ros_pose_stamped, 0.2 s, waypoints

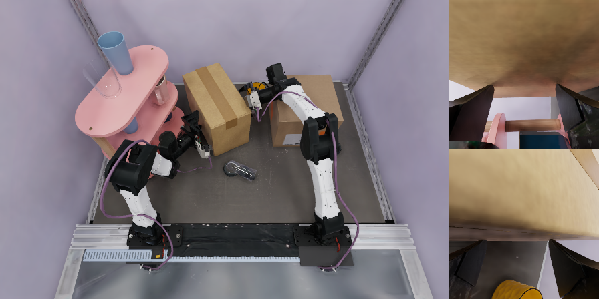R 512 -19 142, -4 93 -37, 66 30 68, 85. L 428 151 133, 73 -68 -5, -7 0 -100, 85. Camera -163 15 951, 49 3 -87, 0 -100 -3
right_pose: {position: {x: 0.5124, y: -0.0188, z: 0.1418}, orientation: {x: -0.284, y: -0.779, z: -0.517, w: 0.214}}
right_gripper: {position: 0.0848}
left_pose: {position: {x: 0.4281, y: 0.1506, z: 0.1327}, orientation: {x: -0.305, y: 0.657, z: -0.637, w: 0.263}}
left_gripper: {position: 0.0848}

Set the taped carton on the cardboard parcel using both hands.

right_pose: {position: {x: 0.5104, y: -0.0138, z: 0.1608}, orientation: {x: -0.281, y: -0.783, z: -0.518, w: 0.199}}
left_pose: {position: {x: 0.4309, y: 0.1429, z: 0.1506}, orientation: {x: -0.285, y: 0.654, z: -0.649, w: 0.266}}
